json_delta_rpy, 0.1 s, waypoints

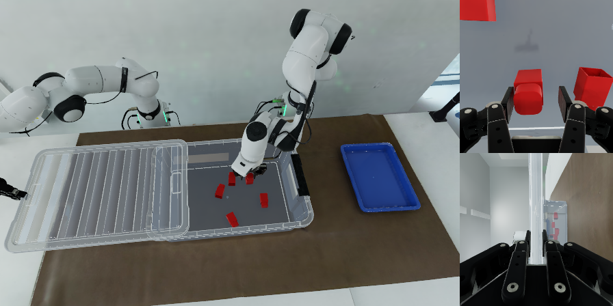R 551 -768 183, 34 94 0, -1 0 -100, 18. L 478 60 43, -3 -2 -100, -1 -100 2, 54. Camera 978 -64 1036, -53 5 -84, 9 100 0

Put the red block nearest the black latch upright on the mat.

{"right": {"position": {"x": 0.1, "y": 0.0, "z": 0.1}, "rotation": {"roll": 0.2, "pitch": -0.3, "yaw": -0.2}, "grip": 0.01}, "left": {"position": {"x": 3.3, "y": 5.4, "z": -2.1}, "rotation": {"roll": 1.4, "pitch": -1.8, "yaw": 0.2}, "grip": 0.00}}
